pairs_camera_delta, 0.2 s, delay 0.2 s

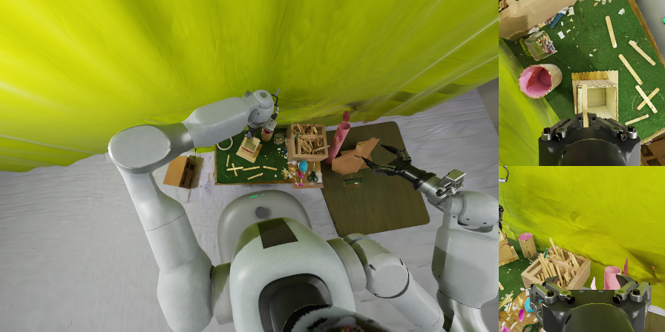R 498 -59 644, -41 -60 68, 86 -50 7, 97. L 9 -150 806, -7 14 99, -47 87 -15, 7. Camera 899, 0 -17 -98

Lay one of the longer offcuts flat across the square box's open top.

L: position x=-2 y=+0 z=+3 rotation rx=+0.1 ry=-0.2 rz=-0.1 grip=-2
